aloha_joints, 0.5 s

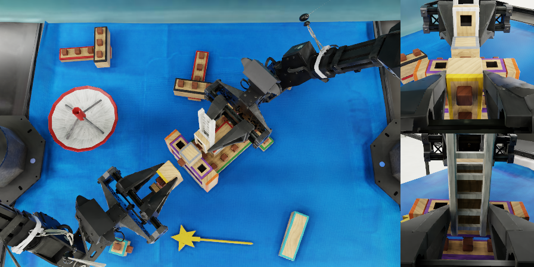R joints -27 28 30 107 80 -150, 20 -2 131, -69 73 -1, 72 69 2, 31. L joints -39 22 40 -83 -87 28, -51 76 140, 68 -73 1, -73 -68 -1, 31. Camera -174 -5 791, 30 2 -95, 2 -100 -2
[-0.679, 0.383, 0.702, -1.442, -1.513, 0.487, 0.44, -0.478, 0.481, 0.520, 1.866, 1.393, -2.611, 0.44]

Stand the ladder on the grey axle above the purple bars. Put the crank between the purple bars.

[-0.667, 0.396, 0.693, -1.436, -1.508, 0.493, 0.00, -0.478, 0.481, 0.520, 1.866, 1.393, -2.611, 0.00]
